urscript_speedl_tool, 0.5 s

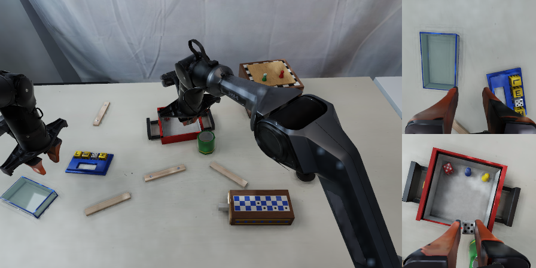R -49 517 536, -12 94 32, 92 -1 39, 15. L -384 509 382, -13 99 -2, 37 7 92, 33. Camera 592, -2 73 68, 100 3 0

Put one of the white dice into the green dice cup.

speedl(in_tool([-0.081, 0.032, -0.029, -0.04, -0.13, 0.14]), a=5) # right
rq_move(255) # right
speedl(in_tool([-0.051, 0.092, -0.017, 0.00, 0.23, -0.16]), a=5) # left
rq_move(172) # left
